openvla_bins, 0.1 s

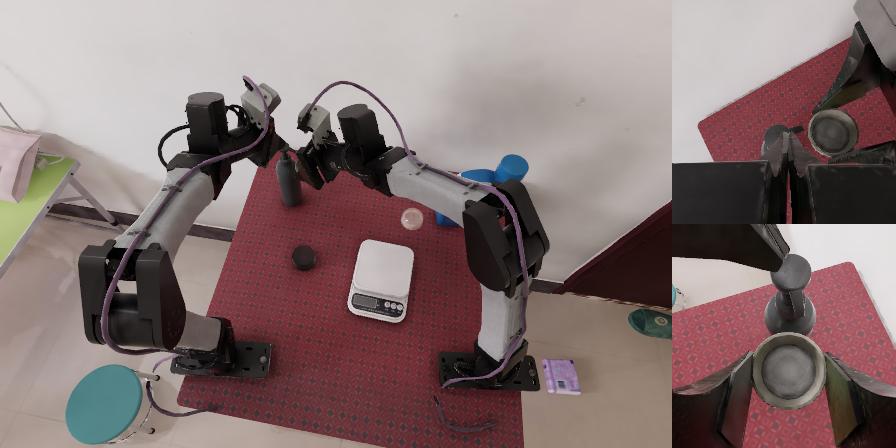R -68 -131 862, -80 -16 58, 47 -76 45, 55. L -118 -175 813, 62 -43 66, 74 59 -31, 0. Camera 864, 0 -49 -87

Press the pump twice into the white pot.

128 128 128 128 128 128 118 128 128 128 128 128 128 0
